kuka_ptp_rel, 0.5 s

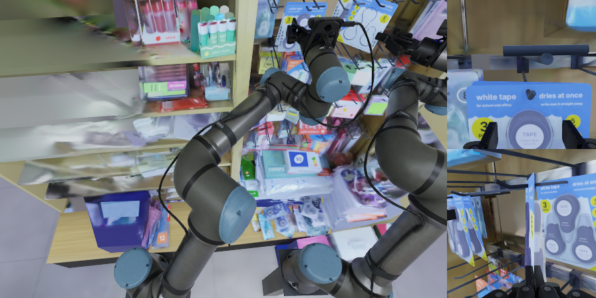R joints -122 -119 -69 -9 171 -13, 633 -532 1145, 67 75 -2, 74 -67 -7, 3. L joints -135 -128 -48 -5 137 -2, 634 -264 1199, 100 1 1, 1 -100 1, 66. Camera -120 8 1615, 55 -1 -83, -2 -100 -1

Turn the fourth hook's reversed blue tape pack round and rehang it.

R: PTP_REL {A1 -1.15, A2 -0.25, A3 -1.29, A4 11.13, A5 4.40, A6 18.60}
R: GRIP(0.4)
L: PTP_REL {A1 -6.30, A2 15.04, A3 -23.42, A4 8.06, A5 4.07, A6 -0.04}
L: GRIP(66.1)
